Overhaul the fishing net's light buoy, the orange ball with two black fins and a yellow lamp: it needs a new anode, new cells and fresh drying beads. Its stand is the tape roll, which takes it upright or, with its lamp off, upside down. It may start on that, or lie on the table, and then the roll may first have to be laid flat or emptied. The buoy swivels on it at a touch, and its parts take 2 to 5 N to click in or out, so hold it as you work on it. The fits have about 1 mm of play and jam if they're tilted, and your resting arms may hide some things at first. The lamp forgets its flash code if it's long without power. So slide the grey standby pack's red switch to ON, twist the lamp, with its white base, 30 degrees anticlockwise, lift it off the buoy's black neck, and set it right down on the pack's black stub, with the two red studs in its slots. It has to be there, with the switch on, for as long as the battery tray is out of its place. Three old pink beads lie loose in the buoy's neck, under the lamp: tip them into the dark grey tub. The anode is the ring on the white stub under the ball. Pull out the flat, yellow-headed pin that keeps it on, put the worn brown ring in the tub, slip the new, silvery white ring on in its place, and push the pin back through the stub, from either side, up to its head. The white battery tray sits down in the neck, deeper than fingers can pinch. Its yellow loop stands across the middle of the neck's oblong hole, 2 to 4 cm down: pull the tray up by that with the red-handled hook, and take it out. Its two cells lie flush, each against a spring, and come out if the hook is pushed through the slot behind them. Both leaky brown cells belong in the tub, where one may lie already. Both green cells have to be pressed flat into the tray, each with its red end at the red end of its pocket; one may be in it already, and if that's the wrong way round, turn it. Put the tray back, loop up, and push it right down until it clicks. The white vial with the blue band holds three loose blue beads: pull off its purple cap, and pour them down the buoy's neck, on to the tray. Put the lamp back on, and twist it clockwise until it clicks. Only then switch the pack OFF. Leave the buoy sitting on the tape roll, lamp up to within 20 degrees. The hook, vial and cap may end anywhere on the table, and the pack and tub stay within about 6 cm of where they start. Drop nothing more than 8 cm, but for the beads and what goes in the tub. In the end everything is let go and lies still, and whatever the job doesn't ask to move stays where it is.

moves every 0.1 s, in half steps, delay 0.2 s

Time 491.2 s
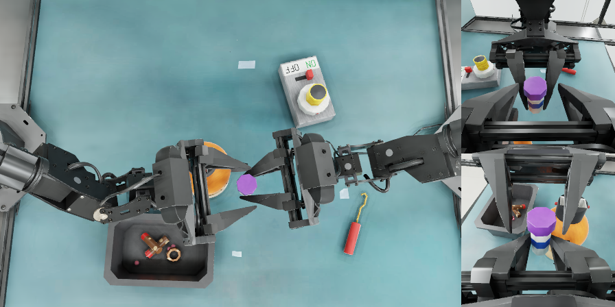C578 R511662273409538485483499599023 L514654272594531513513500401055

R496474486500496506490 L500502508
R494474486498498508490 L500500508
R494472486498498508490 L500500508
R494474486500496508490 L500500508
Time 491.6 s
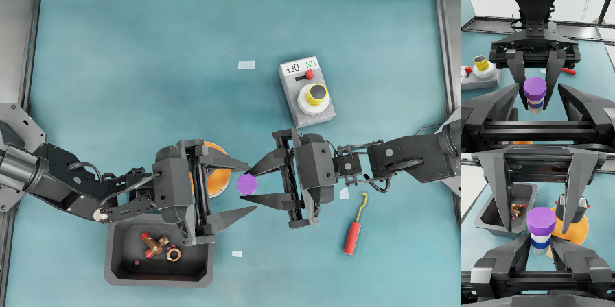C578 R511662273409538485484500599023 L514654272594531513513500401055

R494474484500496508490 L501500511
R494474484500496508490 L501500511
R496476486498496506490 L501500511
R496476486498496506490 L500500508
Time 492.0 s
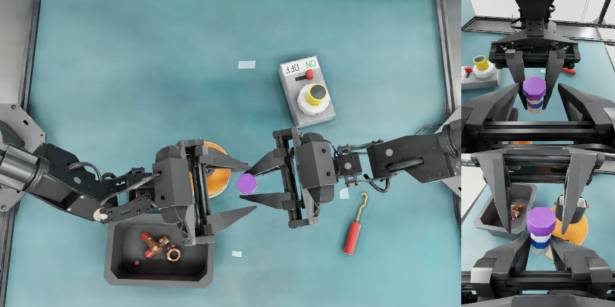C578 R511662273409538485484499599023 L514654272594531513513500401055

R496476486498496506490 L500500508
R495476488498498508490 L502502509
R495476488498498508490 L501502511
R496476486498498506490 L501504511
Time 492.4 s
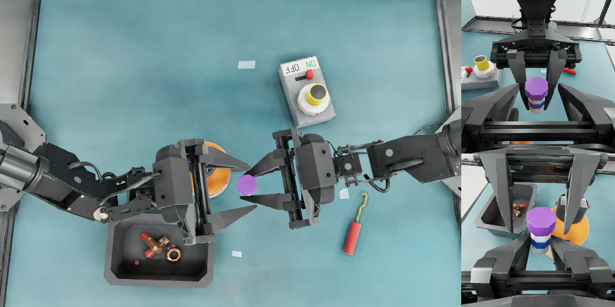C578 R511662273409538484483499599023 L514653272594530513514500401055

R496478486498498506490 L500504508
R496478486498498506490 L500502506
R496476484500496506490 L498502506
R496476486500496506490 L500502508
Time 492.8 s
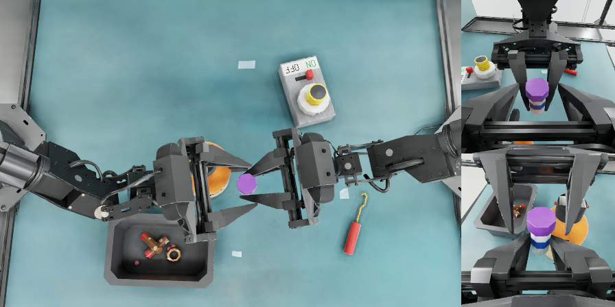C578 R511662273409538485484500599023 L515653273594530513514499401055

R496476486498496506490 L498502506
R494474484498496508490 L498502506
R494476486498496508490 L498502506
R496474486498498508490 L499502504
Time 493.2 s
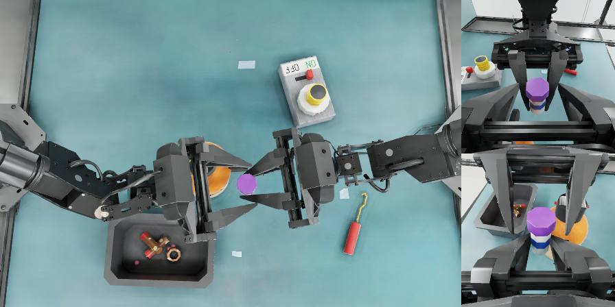C578 R511662273409538485483499599023 L515653273594530513514499401055

R495478488498498506490 L498504506
R496478486498498506490 L498502506
R496476486498496506490 L498502506
R496478486498496506490 L498502506
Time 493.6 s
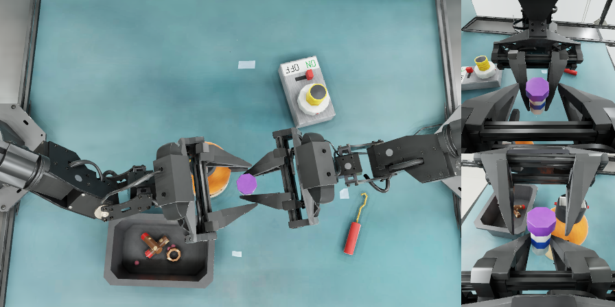C578 R511662273409538485484499599023 L515653273594530513514499401055

R496476486498496506490 L499502504
R495476488498498506490 L499502504
R494474486498498508490
R495476488498498508490 L498502506
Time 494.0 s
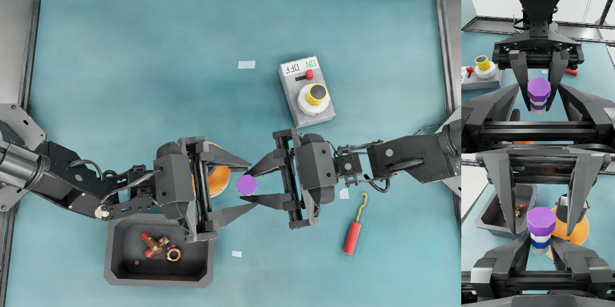C578 R511662273409538484483499599023 L515653273594530513514499401055

R495476488498498506490
R495476488500498506490 L498504501
R495476488500498506490
R496476486498496506490 L498504501
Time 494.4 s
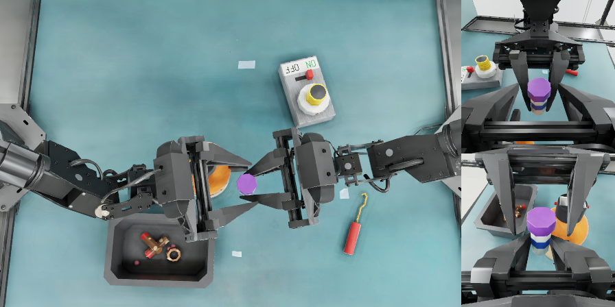C578 R511662273409538485484499599023 L515653273594530514515499401055

R495476482498496506490
R494476484498496508490
R494474486498496508490
R494474486498498508490
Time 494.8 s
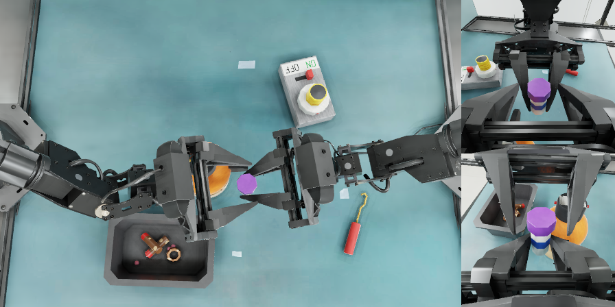C578 R511662273409538485483499599023 L515653273594530514515499401055

R496476486498498506490
R496476486498498506490 L499502502502500501460
R496476486498496506490 L499500502502500501460
R494476484498496508490 L499500502500498500460
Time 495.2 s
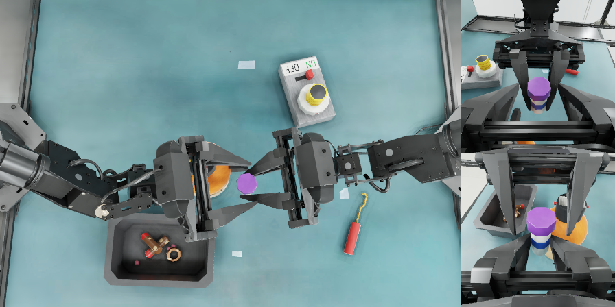C578 R511662273409538485484499599023 L514654273594531514515499401036

R494476484500496506490 L500500500500500500472
R494474484500496508490 L500500500502500501472
R495476482498496508490 L501498498502500499472
R495474482498496508490
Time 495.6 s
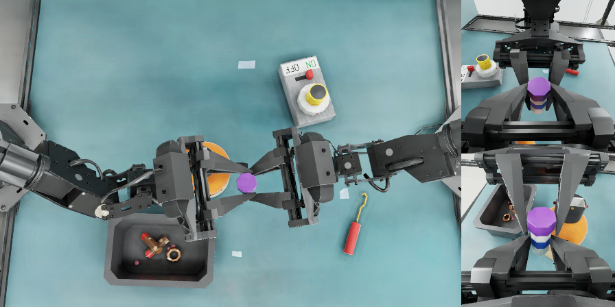C578 R511662273409538485484499599023 L514654274594531514515499401029

R495476482498496506490
R497476482498496506490
R495476482498496506490
R495476482500496508490
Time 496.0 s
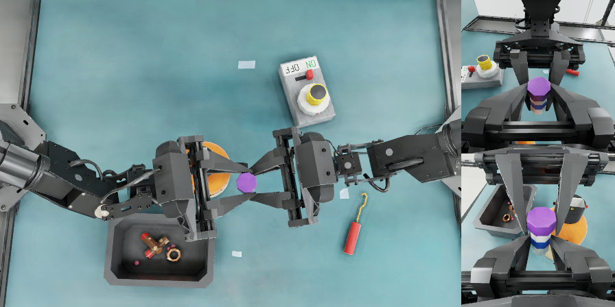C578 R511662273409538485484499599023 L514654274594530514515499401029

R495476482500496508490
R495476482498496506490
R495476482498496506490
R495476482498494506490
R495474482498496508490
